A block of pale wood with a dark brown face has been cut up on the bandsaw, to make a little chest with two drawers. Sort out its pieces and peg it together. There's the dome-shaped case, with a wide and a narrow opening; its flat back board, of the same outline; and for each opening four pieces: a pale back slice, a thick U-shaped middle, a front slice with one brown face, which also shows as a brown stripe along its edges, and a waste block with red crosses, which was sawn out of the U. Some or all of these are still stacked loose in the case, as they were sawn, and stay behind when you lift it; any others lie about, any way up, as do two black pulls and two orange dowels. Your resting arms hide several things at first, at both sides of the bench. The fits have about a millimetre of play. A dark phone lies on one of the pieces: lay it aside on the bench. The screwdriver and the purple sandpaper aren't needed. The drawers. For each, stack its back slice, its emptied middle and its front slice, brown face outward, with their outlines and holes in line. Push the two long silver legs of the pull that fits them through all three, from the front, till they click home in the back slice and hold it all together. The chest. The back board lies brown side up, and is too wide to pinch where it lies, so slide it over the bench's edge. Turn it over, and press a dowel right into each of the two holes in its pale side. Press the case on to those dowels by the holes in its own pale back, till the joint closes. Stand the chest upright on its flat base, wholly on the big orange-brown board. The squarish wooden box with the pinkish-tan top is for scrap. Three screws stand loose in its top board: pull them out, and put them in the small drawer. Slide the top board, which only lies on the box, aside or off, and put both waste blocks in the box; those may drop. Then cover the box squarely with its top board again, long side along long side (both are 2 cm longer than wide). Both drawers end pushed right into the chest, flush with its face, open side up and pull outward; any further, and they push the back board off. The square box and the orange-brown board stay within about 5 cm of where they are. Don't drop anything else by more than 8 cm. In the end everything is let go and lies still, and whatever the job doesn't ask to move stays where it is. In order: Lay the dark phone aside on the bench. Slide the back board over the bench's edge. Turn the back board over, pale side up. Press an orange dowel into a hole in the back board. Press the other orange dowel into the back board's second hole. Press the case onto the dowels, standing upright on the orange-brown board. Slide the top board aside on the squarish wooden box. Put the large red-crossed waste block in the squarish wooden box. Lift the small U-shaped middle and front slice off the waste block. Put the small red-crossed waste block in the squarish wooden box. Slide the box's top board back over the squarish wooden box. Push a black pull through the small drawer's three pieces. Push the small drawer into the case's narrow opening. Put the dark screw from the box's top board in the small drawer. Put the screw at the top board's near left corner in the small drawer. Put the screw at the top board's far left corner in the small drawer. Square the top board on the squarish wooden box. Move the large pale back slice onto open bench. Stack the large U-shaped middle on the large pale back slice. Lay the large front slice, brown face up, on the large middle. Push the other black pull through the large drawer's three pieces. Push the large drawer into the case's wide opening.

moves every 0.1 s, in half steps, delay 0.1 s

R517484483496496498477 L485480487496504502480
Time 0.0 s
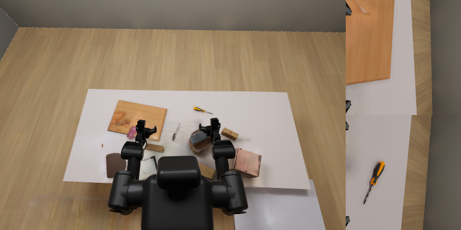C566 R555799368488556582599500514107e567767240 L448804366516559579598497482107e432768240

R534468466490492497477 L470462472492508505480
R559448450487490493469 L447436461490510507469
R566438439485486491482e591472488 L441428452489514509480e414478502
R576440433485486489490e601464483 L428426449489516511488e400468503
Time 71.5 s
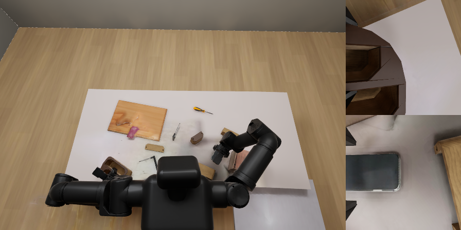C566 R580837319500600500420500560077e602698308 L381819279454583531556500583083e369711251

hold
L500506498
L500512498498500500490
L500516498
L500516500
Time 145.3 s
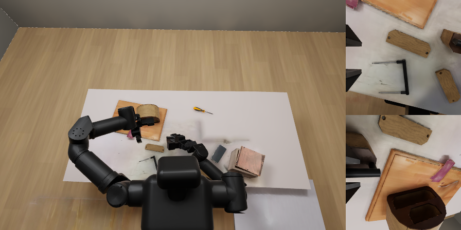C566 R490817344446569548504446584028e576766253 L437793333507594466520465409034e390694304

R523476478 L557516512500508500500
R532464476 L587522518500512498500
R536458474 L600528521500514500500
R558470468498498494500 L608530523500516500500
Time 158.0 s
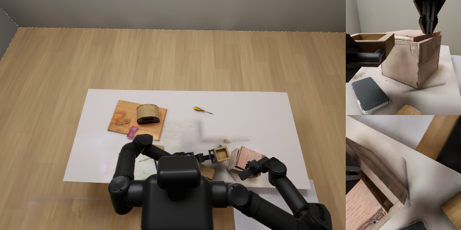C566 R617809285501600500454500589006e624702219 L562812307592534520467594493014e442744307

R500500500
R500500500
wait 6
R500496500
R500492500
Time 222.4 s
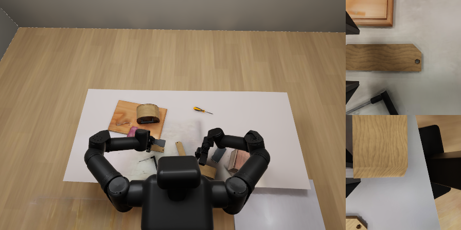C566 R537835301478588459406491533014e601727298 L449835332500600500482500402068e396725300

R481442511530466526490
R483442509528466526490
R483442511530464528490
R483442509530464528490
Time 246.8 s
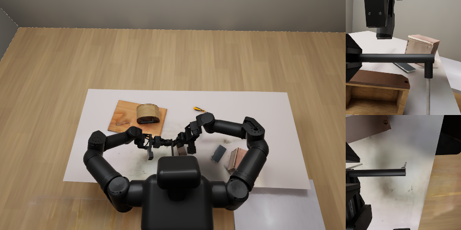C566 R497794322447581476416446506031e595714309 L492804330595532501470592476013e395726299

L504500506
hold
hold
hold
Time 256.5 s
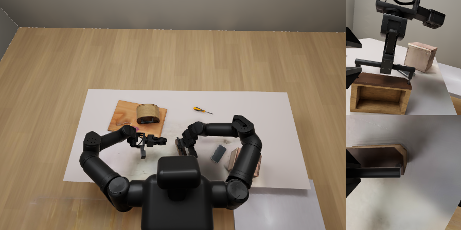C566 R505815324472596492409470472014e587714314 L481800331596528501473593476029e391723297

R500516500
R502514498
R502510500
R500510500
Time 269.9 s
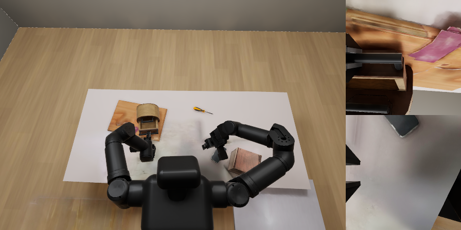C566 R548801320472596492409470472024e616697293 L445829358493551586496414551014e422723317

L501498512e494502496
L502498506e494504496
hold
hold
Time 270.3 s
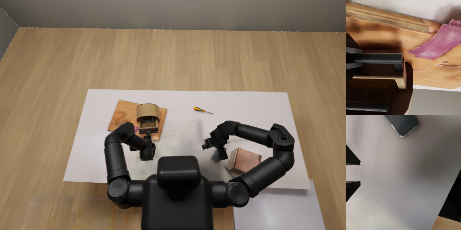C566 R548801320472596492409470472024e616697293 L445829360494551586496414551014e422723317

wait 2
L499498512498500500490
L497500522494502500490
L495496542
L495496550
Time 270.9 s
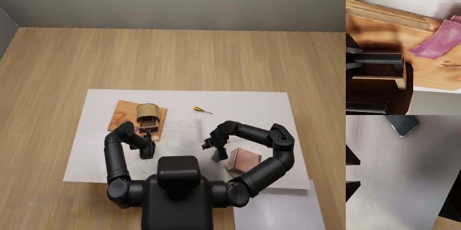C566 R548801320472596492409470472024e616697293 L445829362494553585496415553014e422721317

L498496536
L498498530
L500500530
L498498532
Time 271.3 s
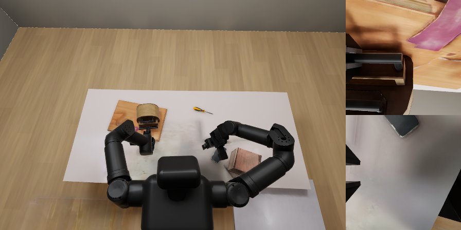C566 R548801320472596492409470472024e616697293 L444829370494553584496415553014e423720318

L500498526
L501496516
L501498512e494504496
L501498514e494506496
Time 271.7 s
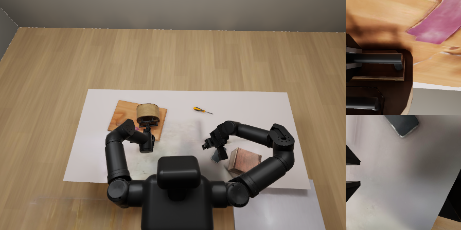C566 R548801320472596492409470472024e616697293 L444829374494553584497415553014e423720318

L499498514
L499498514
L499498516
L501498514
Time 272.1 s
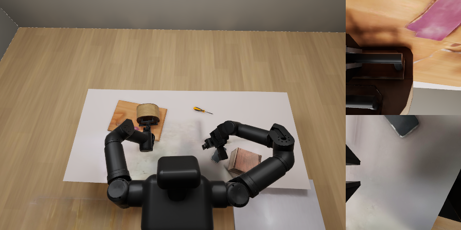C566 R548801320472596492409470472024e616697293 L443829376494553584496415553014e423721318

L501498508
L500498504
L500498504
L502498504
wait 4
L500498502502500500514
L500500502502500500510
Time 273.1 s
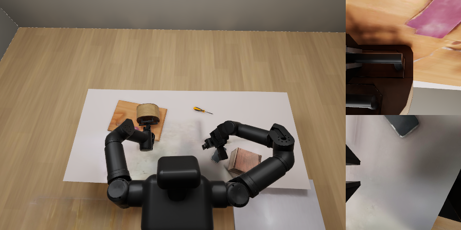C566 R548801320472596492409470472024e616697293 L443829377494553585496415553015e423721318

L502500500500500500508
L502504496
L502504496
L502504496
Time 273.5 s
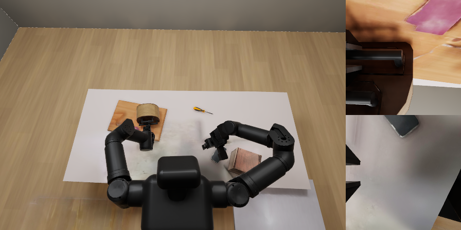C566 R548801320472596492409470472024e616697293 L443829378494552585497415552023e423721318

L502504496
L502504496
L503494484
L502486470
L499478462
L499476460
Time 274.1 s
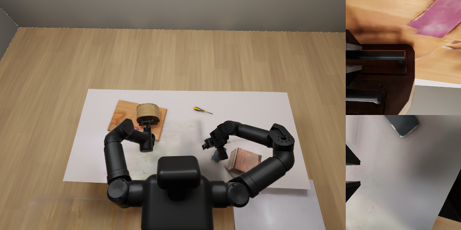C566 R548801320472596492409470472024e616697293 L444827375494552585496415552023e422720318

L501458450
L500440440
L502442446
L501452454
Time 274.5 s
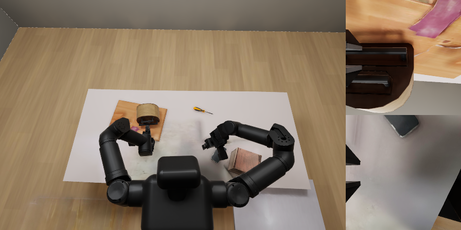C566 R548801320472596492409470472024e616697293 L445817364494552585496415552023e417713318

L498474474
L497494492
L496500498
L496500498
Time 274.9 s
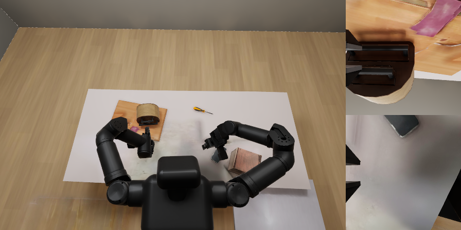C566 R548801320472596492409470472024e616697293 L445813360494552585496415552023e415709318

L496502498
L496502496
L496502496
L496502498
L496502496
L496502496
L496502496
L496502496
L496502496
L496500498
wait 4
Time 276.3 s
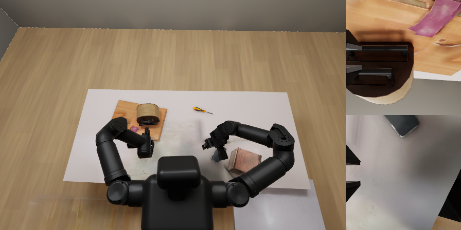C566 R548801320472596492409470472024e616697293 L445813360494553585496415552023e414709318

hold
hold
hold
hold
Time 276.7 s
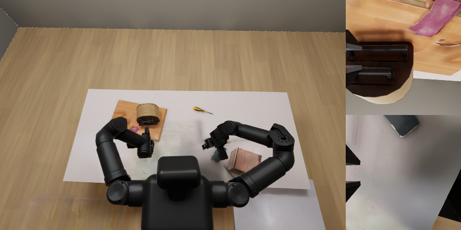C566 R548801320472596492409470472024e616697293 L445813360494553585496415553023e414709318

hold
hold
hold
hold
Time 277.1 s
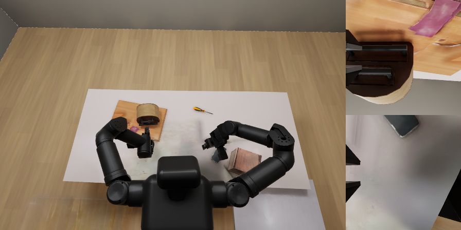C566 R548801320472596492409470472024e616697293 L445813360494553585496415553023e414709318

done
